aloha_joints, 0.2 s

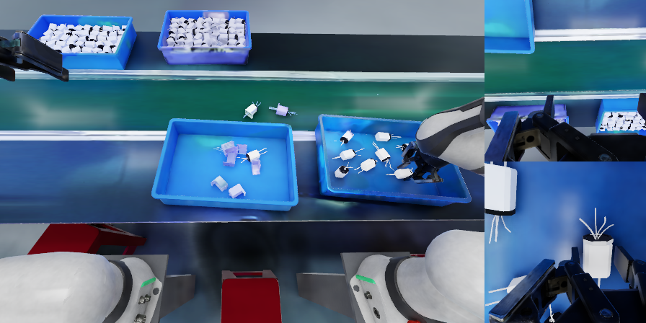R joints -23 5 -5 -162 3 167 -125, 320 -511 23, 0 0 -100, -100 -9 0, 42. L joints 5 -62 6 -160 2 125 8, 344 399 387, 44 2 -90, -1 100 2, 88. Camera 35 52 655, 46 -2 -89, -1 -100 2
[0.090, -1.081, 0.098, -2.796, 0.042, 2.180, 0.135, 1.00, -0.393, 0.087, -0.084, -2.835, 0.055, 2.923, -2.190, 0.48]

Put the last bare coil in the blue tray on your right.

[0.090, -1.081, 0.098, -2.796, 0.042, 2.180, 0.135, 1.00, -0.393, 0.087, -0.084, -2.835, 0.055, 2.922, -2.190, 0.47]
